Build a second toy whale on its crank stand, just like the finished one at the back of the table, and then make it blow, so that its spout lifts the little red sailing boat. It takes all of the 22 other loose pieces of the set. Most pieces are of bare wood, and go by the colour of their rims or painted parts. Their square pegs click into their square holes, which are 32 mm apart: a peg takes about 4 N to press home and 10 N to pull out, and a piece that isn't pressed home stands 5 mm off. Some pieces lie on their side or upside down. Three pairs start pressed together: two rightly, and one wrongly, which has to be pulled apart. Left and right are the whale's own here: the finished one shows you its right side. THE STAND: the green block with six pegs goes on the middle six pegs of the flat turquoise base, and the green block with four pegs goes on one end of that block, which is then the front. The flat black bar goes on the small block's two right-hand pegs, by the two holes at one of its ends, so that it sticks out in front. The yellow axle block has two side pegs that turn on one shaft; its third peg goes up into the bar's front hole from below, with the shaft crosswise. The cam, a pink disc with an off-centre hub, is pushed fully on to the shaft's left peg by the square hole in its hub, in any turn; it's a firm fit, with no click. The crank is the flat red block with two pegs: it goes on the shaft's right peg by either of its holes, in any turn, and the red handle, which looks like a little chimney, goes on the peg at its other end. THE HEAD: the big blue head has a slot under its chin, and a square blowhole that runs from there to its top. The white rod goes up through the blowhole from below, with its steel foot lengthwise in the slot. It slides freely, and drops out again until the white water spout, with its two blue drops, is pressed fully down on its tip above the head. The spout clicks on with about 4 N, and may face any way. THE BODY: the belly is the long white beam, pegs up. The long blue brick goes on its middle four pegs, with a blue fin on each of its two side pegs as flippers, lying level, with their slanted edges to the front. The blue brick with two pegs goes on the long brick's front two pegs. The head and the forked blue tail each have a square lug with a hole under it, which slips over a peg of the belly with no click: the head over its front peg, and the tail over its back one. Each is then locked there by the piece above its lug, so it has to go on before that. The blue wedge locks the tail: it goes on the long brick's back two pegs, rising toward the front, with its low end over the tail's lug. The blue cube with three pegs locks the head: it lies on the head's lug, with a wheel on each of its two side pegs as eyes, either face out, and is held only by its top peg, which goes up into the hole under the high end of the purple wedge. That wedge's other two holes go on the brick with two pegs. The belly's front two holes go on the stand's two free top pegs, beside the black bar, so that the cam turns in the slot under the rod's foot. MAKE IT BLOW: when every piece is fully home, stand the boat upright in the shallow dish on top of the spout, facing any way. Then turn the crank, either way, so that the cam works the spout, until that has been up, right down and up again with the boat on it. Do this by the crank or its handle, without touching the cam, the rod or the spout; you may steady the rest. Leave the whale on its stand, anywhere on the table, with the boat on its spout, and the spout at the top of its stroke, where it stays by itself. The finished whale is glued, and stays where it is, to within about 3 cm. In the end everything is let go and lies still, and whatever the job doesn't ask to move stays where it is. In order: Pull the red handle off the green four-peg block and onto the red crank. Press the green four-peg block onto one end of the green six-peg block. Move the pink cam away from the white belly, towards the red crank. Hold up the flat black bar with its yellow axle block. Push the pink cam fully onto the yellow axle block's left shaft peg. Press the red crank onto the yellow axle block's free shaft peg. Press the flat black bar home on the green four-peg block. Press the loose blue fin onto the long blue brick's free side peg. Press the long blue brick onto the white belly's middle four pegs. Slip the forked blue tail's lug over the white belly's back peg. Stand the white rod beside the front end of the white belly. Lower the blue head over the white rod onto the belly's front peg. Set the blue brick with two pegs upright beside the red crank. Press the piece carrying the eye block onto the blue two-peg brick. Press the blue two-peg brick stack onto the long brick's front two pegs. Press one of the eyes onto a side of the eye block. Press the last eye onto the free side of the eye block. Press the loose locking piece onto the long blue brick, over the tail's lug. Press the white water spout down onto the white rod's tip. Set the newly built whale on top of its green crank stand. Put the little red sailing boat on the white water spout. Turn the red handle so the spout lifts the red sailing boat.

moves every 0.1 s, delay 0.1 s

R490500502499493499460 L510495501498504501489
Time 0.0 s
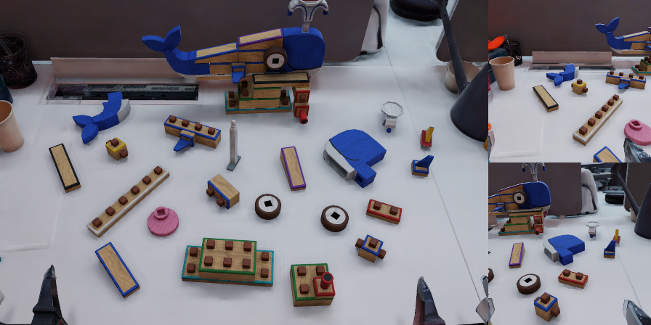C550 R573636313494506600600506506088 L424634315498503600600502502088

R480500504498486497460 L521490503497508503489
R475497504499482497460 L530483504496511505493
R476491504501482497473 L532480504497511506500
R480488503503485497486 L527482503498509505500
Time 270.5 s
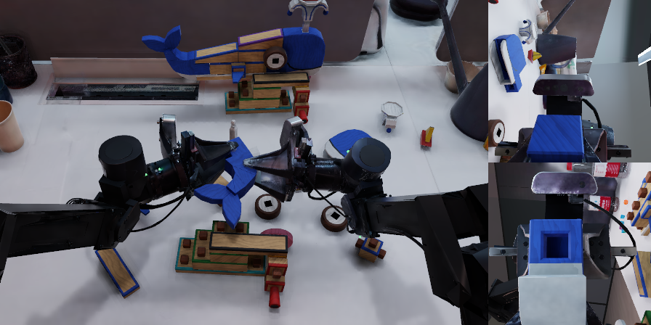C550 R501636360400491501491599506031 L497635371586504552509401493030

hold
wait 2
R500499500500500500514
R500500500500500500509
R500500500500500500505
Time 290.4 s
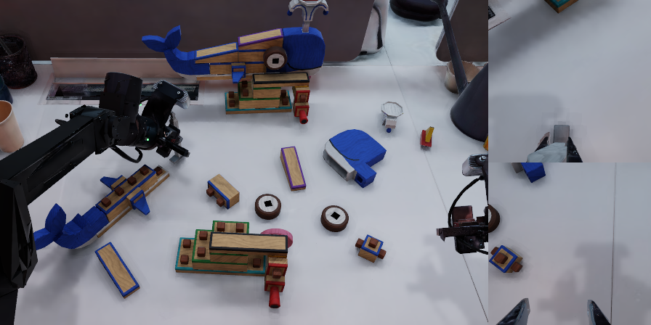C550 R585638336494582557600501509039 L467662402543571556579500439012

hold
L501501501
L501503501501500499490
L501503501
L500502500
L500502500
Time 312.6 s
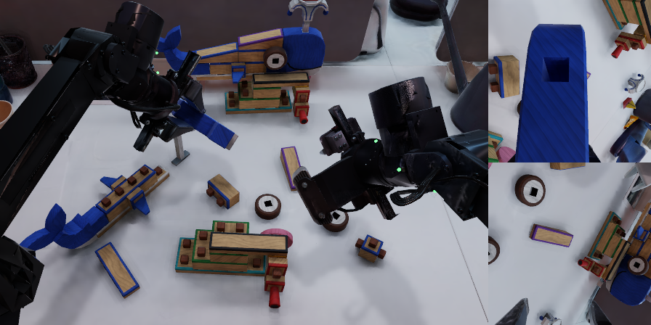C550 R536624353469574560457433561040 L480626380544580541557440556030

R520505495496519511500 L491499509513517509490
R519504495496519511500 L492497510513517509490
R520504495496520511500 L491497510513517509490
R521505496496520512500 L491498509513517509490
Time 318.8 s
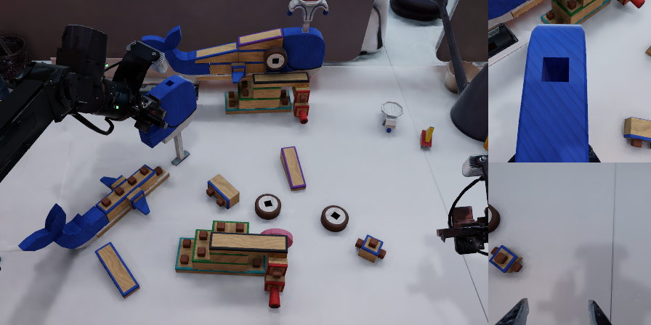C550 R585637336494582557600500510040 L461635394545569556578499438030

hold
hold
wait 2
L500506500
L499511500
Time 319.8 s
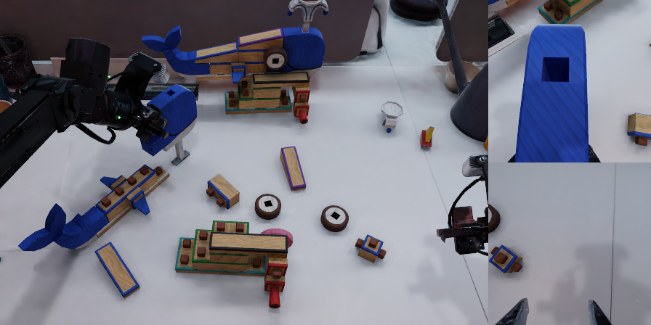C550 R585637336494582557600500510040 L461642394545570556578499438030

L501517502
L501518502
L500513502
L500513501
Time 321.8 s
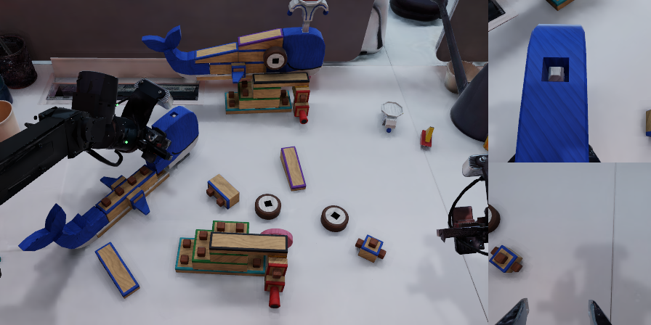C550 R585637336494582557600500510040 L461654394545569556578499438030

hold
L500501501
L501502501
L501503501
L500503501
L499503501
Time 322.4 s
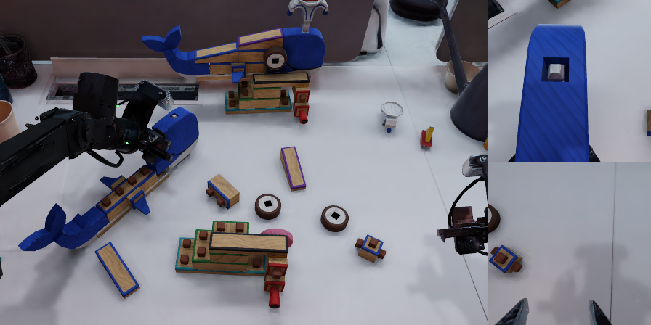C550 R585637336494582557600500510040 L461655394545570556578499438030

L499503499
L499504498
L499504498
L499502499
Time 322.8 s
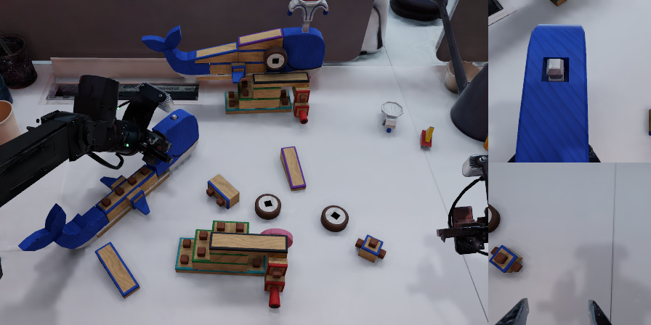C550 R585637336494582557600500510040 L461657394545570556578499438030

L499502499
L499502499
L500503499
L499505500
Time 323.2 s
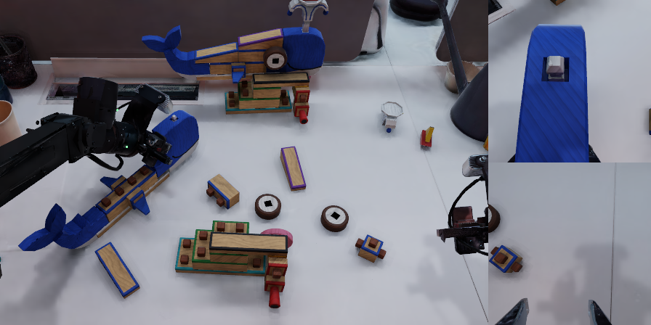C550 R585637336494582557600500510040 L461657394546569556578499438030

L499506500
L499507500
L498508500
L498508500
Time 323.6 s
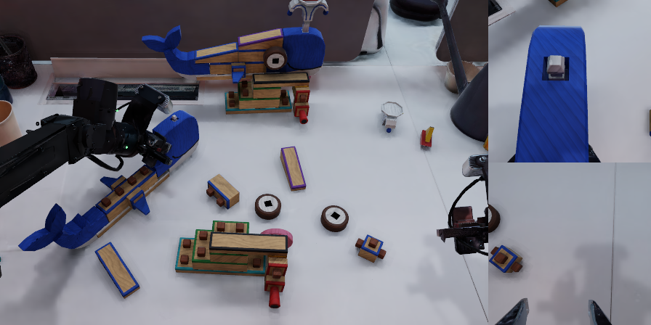C550 R585637336494582557600500510040 L461657394546568556578499437031

L498508500
L498506499
L498503499
L498502499
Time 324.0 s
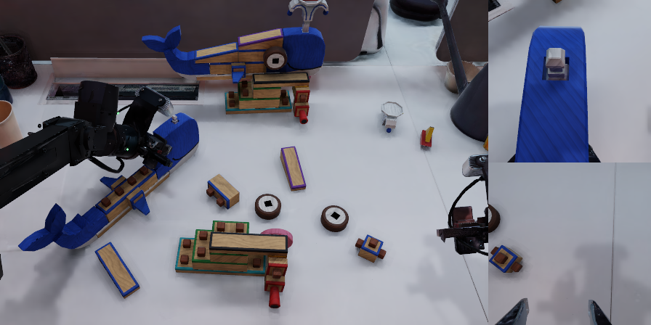C550 R585637336494582557600500510040 L461659394546569556578499438030

L498502499
L498502499
L498502499
L499501499
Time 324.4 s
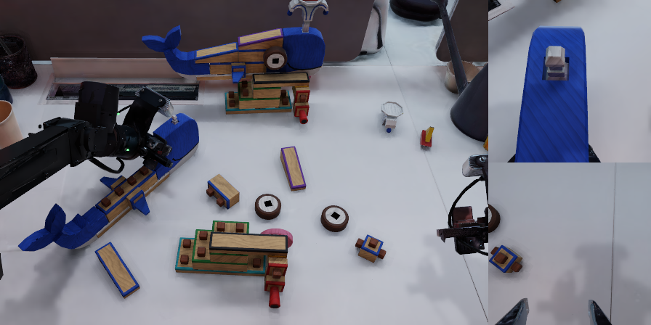C550 R585637336494582557600500510040 L461659394545569556578500438030

L499501499
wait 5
L499501500500500500514
L499501500500500500509
L501501500500500500506
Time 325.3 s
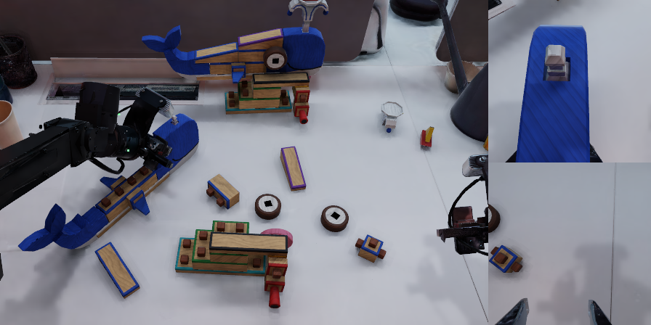C550 R585637336494582557600500510040 L461660394544570557579500438040

hold
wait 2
L496491494
L491483488
L493470485499502501538
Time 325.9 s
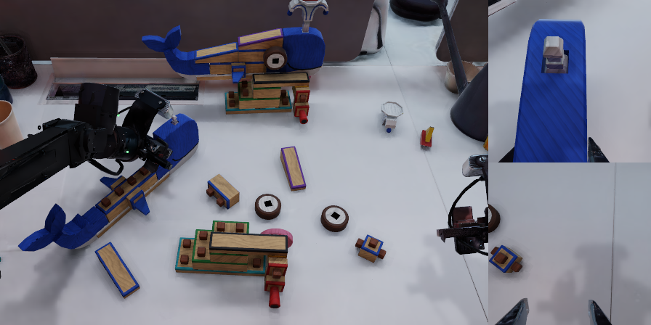C550 R585637336494582557600500510040 L459657392544570556579500438039

L495465486498503502538
L499468486496504502525
L511472485495504503507
L521475484495504503500
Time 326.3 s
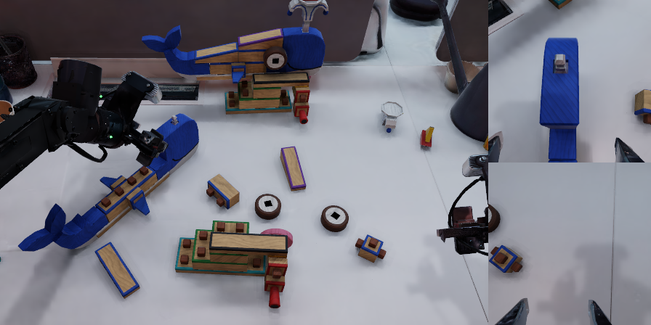C550 R585637336494582557600500510040 L458644388544572554577500437077

L526477484495504504500
L530486483495504504500
L531495482495503504500
L534502480494502504500
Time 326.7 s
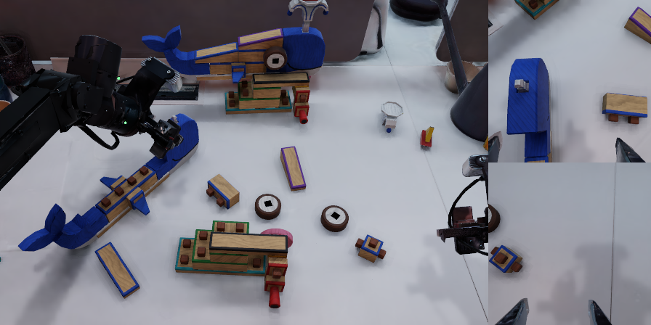C550 R585637336494582557600500510040 L469637382543577547573501432077

L523502488496501503500
L520509490496501503500
L523519489495501504500
L529524486494502505500
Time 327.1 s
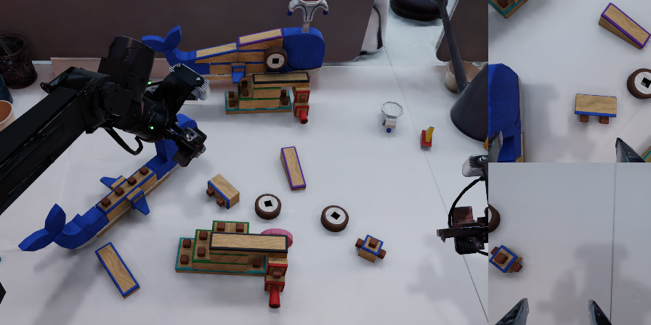C550 R585637336494582557600500510040 L478638378541580544572501430077

L526531488495503504500
L515537493495502504500
L508538498496501504500
L504527500497501503500
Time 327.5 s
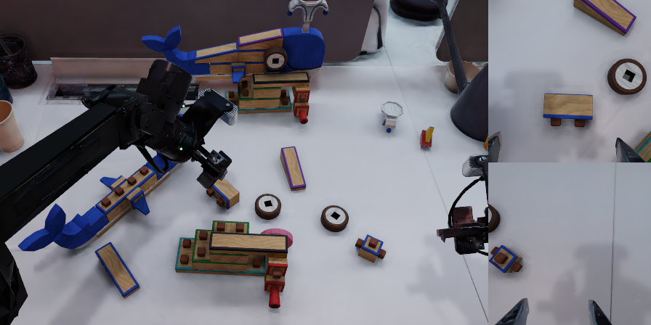C550 R585637336494582557600500510040 L485650374539585537569500427077

L505521501498501502500
L506519502499502502500
L506521502498502502500
L505519501
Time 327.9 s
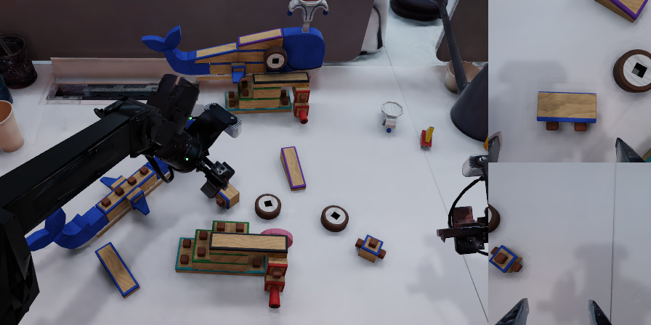C550 R585637336494582557600500510040 L487656374537586534568500426077

L504512501
L505509502
L505511502
L505513502
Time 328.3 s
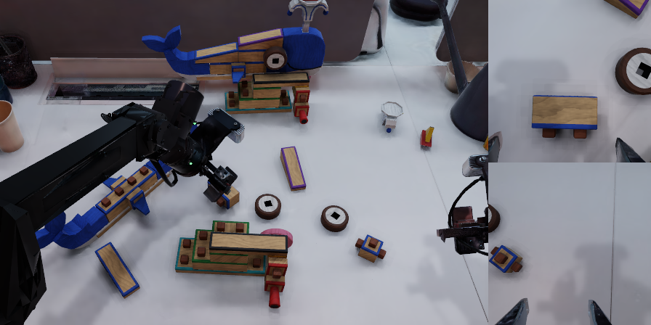C550 R585637336494582557600500510040 L488659375537586534567500426077

L504512502
L504511503
L504509502
L503506501
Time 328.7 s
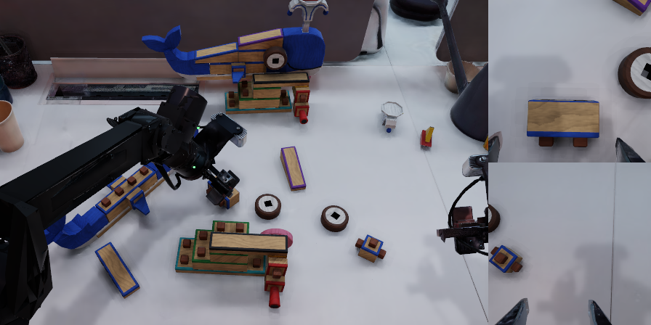C550 R585638336494582557600500510040 L488662375537587533567500426077

L503503501
L502503500
L502504500
L501504500
L501503500
hold
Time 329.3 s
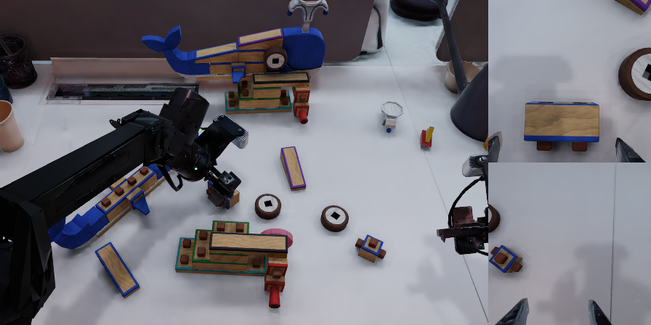C550 R585638336494582557600500510040 L489663375537587533567500426077

hold
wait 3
L503508503
L506513505
L506515505
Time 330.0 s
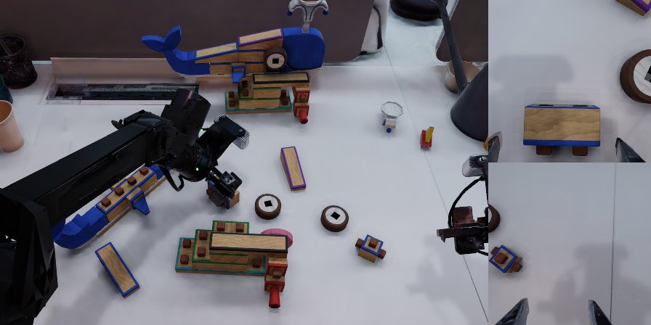C550 R585638336494582557600500510040 L490666376537587533567500426077

L506511504
L504507505
L504506505
L503506504
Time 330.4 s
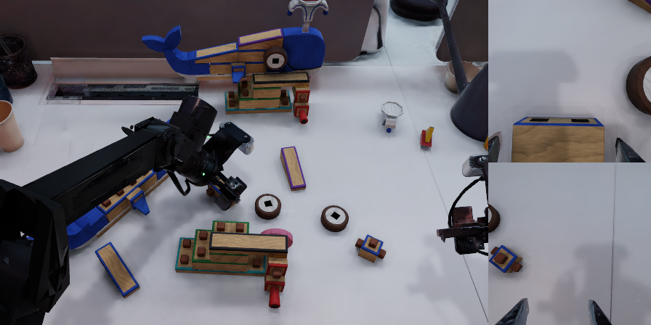C550 R585638336494582557600500510040 L492670378537587533567500426077

L503506503
L503506503
L503506503
L502503502
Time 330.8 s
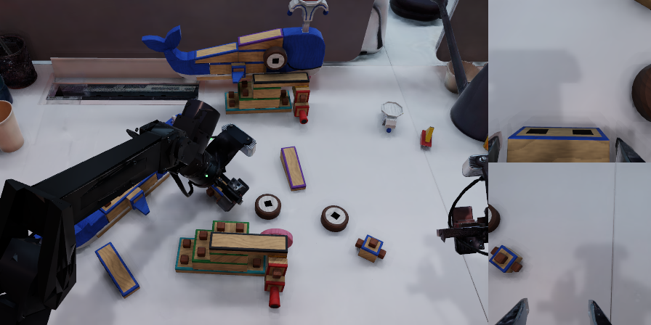C550 R585638336494582557600500510040 L493672379537587533567500426077

hold
hold
hold
hold
L500499500500500500473
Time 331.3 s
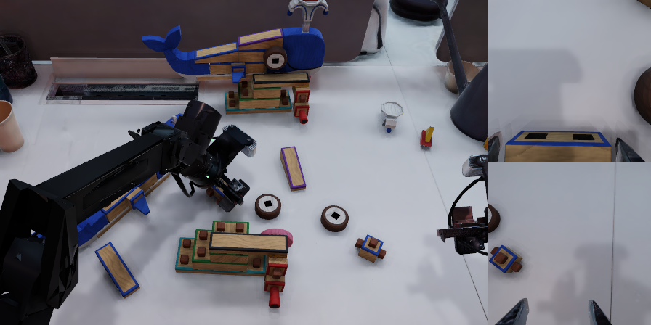C550 R585638336494582557600500510040 L493672379537587533567500426077

L500499500500500500473
L500500500500500500484
L500500499499500500489
L500500499499500500489
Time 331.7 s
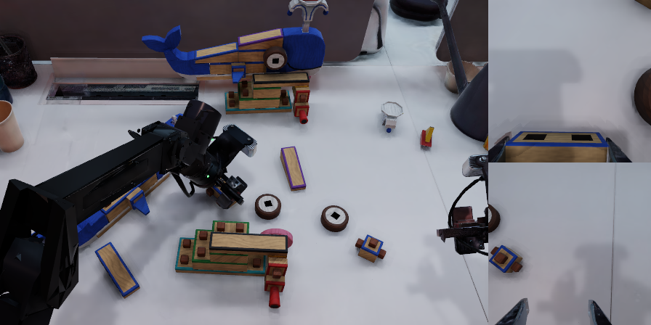C550 R585638336494582557600500510040 L493672379537587533567500426063

L500500499500500500488
R489498503503496498537 L500490499
R477495506506492495537 L500479499
R468492510509489493525 L500475499498496496490
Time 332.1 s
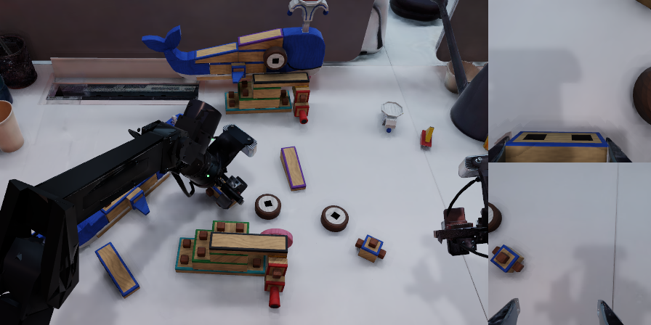C550 R580638336493581558599498514071 L493671379537587532567499426063

R466490513511488492507 L500477499495491492490
R475492510509490494500 L501484499495492492490
R474491510509490494500 L500486498494491491490
R470490511511489492500 L500484498493489489490
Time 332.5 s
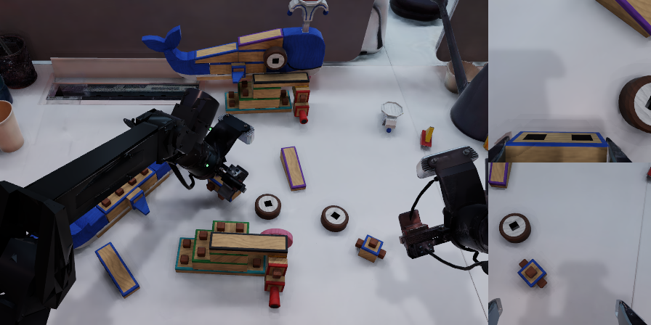C550 R570636339491575565595488527077 L493666379540586531574490433063

R473491510509490494500 L501485499495491490490
R474491511510491494500 L501486499494491490490
R470490512511489493500 L502486498493489489490
R473492510509490494500 L501486498494491490490
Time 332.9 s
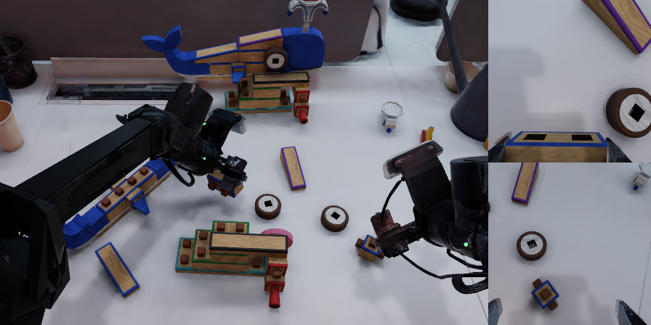C550 R558634342486568572589477539077 L494662378546584530580476445063

R473492511509490493500 L501484499494491490490
R469492512510490492500 L502484499493490489490
R472492510509490494500 L501486499494491490490
R474490510510490494500 L502485498493491490490
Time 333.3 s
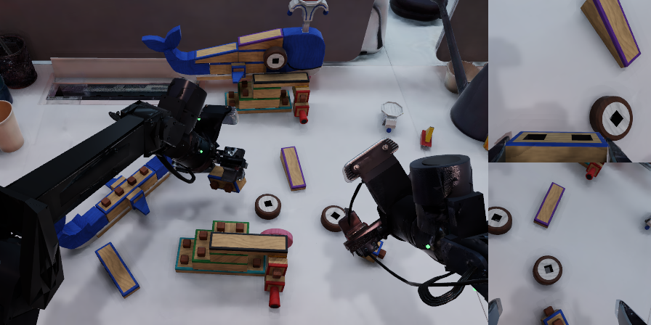C550 R546632345480563576580466549077 L494659378551581529583463458063

R470490512511489493500 L502484499492490489490
R472491510509491494500 L501486499494492491490
R472490511510490494500 L501483499493492490490
R469486513512489494500 L502482498492491489490
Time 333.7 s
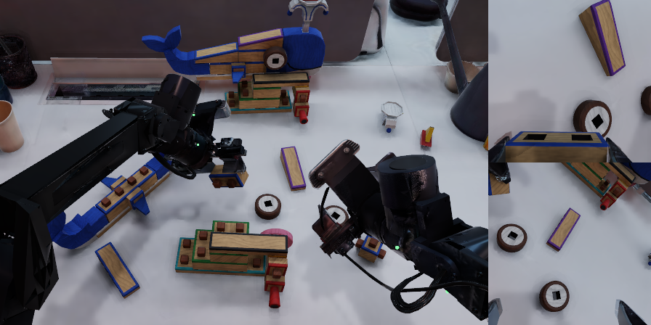C550 R537631348476557578571455555077 L494656377555578528583452471063

R472487511510490495500 L502485498493492490490
R471487510510490495500 L502484498493492490490
R467486512511489493500 L502484498491491489490
R472488510510491495500 L501486498493493491490
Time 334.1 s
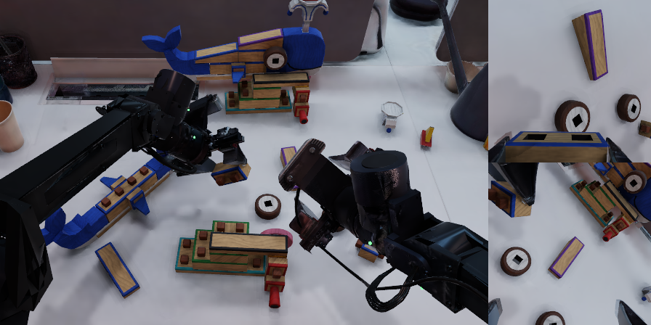C550 R525629351468551580558444559077 L495652376561575527579440487063

R472487511511490495500 L501484498492493491490
R468487513512489494500 L502483498491492489490
R471488511510490495500 L502485498492493491490
R472490512510490495500 L502483498491492490490
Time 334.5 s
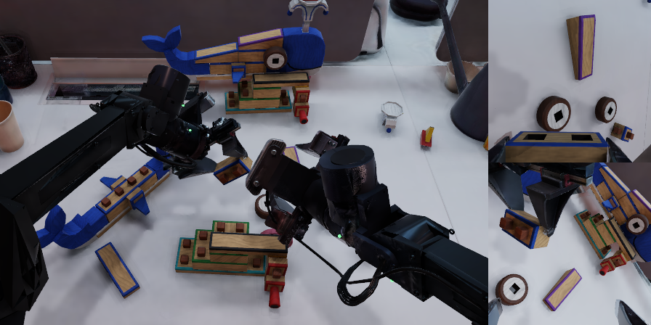C550 R514628355461546580545434560077 L496649376565571526573432501063

R472490514510489495500 L502482497489491489490
R478492510508491496500 L501483498492494491490
R485494511505495499500 L501483498492494490490
R487497515504498500500 L501482497489492489490
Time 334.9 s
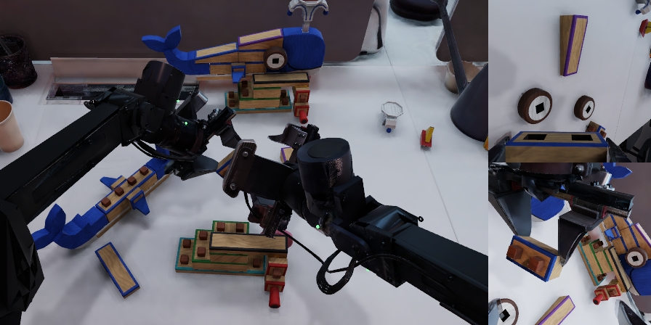C550 R507628359456542579536427559077 L496646375570568524566426517063

R491497511 L503479496486491487490
R496495504 L503479497485490487490
R497491502 L503479497486491487490
R498491502 L502480498488493489490
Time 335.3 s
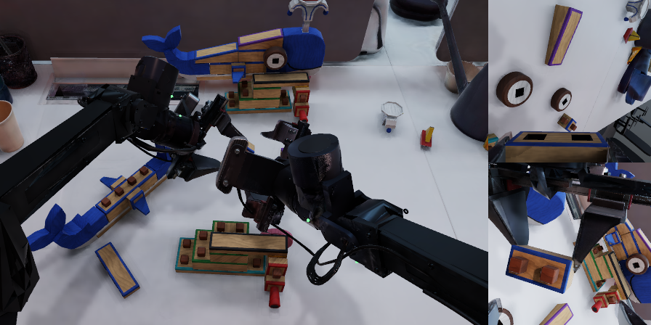C550 R506629361456542579535427558077 L497641374575562522552424539063

R498492502 L502481498491495490490
R498493501 L501484497491495492490
R498494501 L501485497491495492490
R499496500 L501485497491496492490
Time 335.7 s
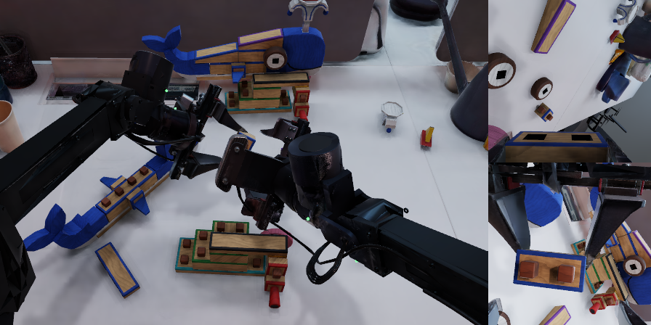C550 R505628362455541580535426557077 L498637374579558521541425552063

R499497500 L501486498493497493490
R499498500 L500489498496499495490
L500491498499500497490
L500492499
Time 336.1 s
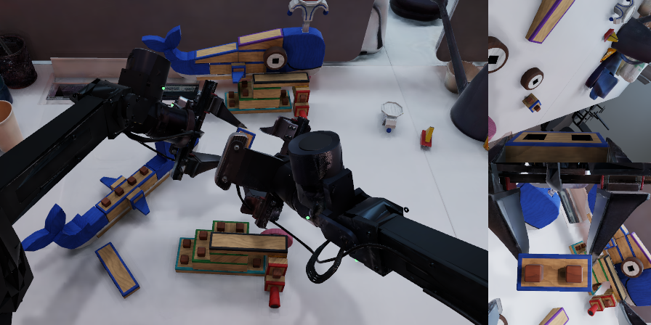C550 R505627362455540580535426557077 L498635374581555519536427558063

L500493499
L500493499
L500493499
L500494499
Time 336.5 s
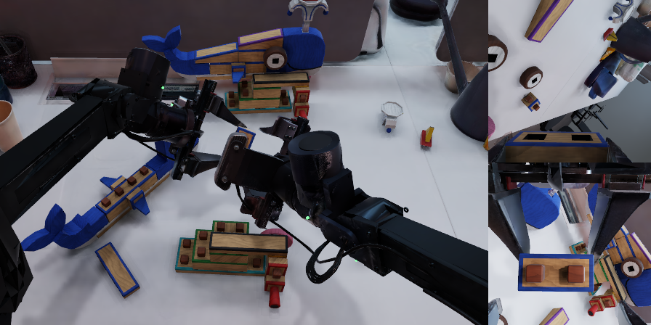C550 R505627362455540580535426557077 L498634373582555519535427558063

L500496500
hold
hold
hold
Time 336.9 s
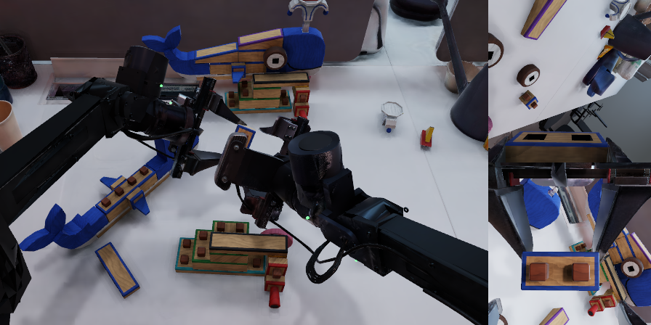C550 R505627362455540580535426557077 L498634373582554519535426558063

R497503506
R494506512
R493509514499501500500
R495511512
R496507510
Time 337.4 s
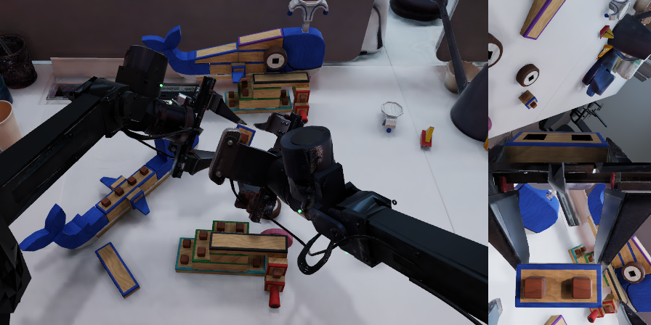C550 R502629366455540580535426557077 L498633373582554519535426557063

R498507509
R499506508
R499506508
R498506508
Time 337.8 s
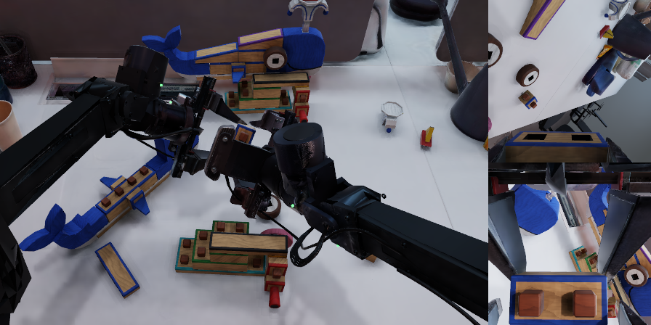C550 R501630368455540580535426557077 L498633373582554519535426557063

R498506507499501501500
R500505505499501501473
R501503503499501501473
R501503502499501501484
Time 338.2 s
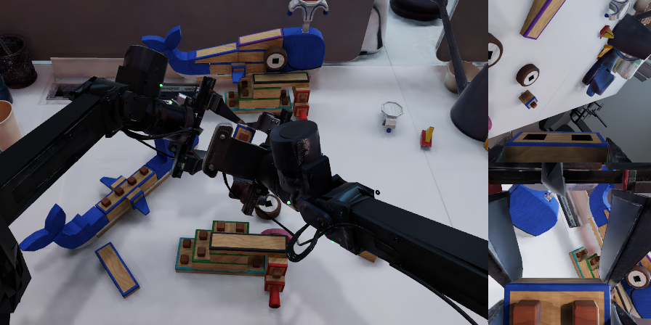C550 R500631370455540580536426557063 L498633373582554519535426558063

R501503502499501501488
R501503502499501501488
R501503502499501501488
R501503501
R501502501
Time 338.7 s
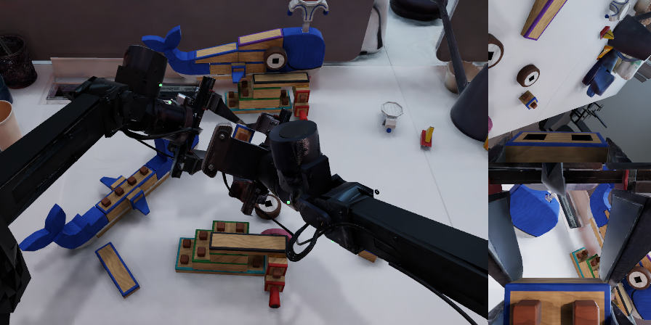C550 R500631370455540579536427558063 L497634374582554520535426558063

R501502501
R501501501
R502501500
R501501500
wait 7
L501500499500500500514
L501499499500500500509
L500501500500500500506
R497499498502497497490 L495504503
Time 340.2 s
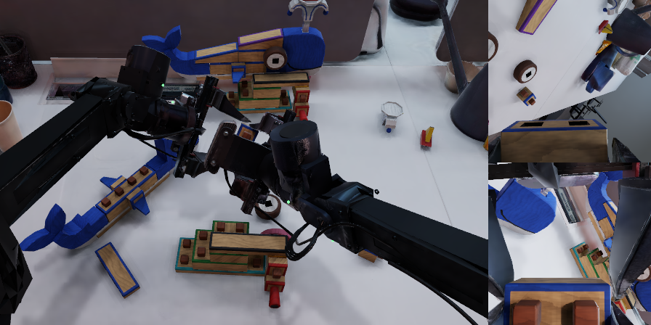C550 R501632371457541581540429558063 L499632373583552518535425557072

R496498498502496497490 L494503503500498502500
R496498498502497498490 L495503502
R497499499 L488498500
L481492497499499502500
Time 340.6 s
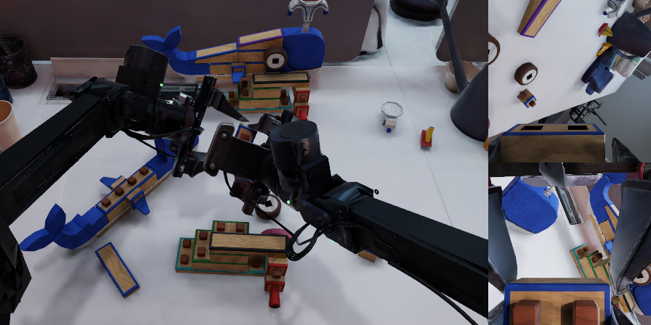C550 R500632370456541580537427558063 L498633373582553519535426557072

L475485494
L472481493
L474482491502502502500
L476486490503503503500
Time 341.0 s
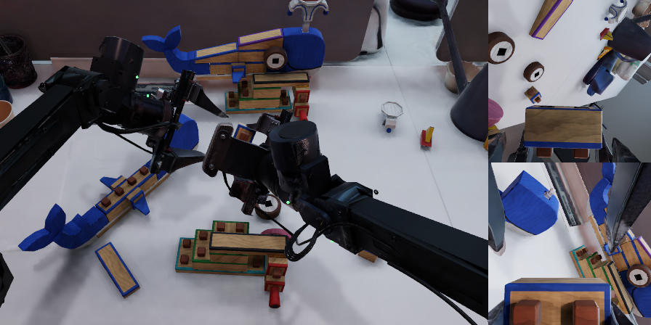C550 R500631370456540580536427557063 L487628372581556520536427558072

R505497491497499500490 L473495486506505509500
R511494481495498500490 L468500484509506513500
R518493472491498500490 L467504483510505516500
R522493470489498500490 L469507485509505515500
